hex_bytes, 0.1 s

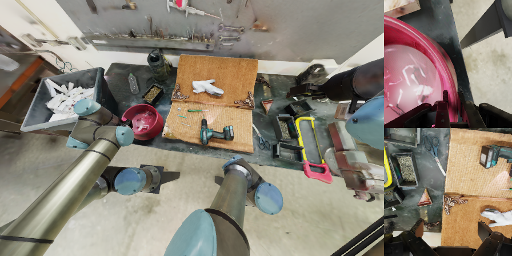R 391 349 265, 4 89 46, -100 -1 10, 88. L -433 647 235, 0 100 0, -41 0 -91, 18. Camera 758, -4 93 38, 100 5 0

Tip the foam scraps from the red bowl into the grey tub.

8008008008008008000008057FD839800800800FFF
